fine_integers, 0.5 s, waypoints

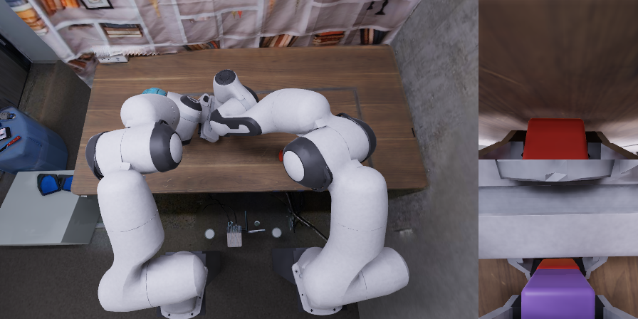R 596 65 67, 0 0 -100, 99 -11 0, 41. L 598 82 19, -8 -80 -60, 100 -9 0, 41. Camera 68 27 1041, 33 0 -94, -3 -100 -1
59569,6526,6704,-23435,-20905,-63,4119,59758,8232,1925,17560,16012,-8796,4138

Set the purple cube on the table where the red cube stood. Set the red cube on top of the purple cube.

59441,6463,8933,-23430,-20911,-52,0,59660,8204,1932,17706,16003,-8780,0
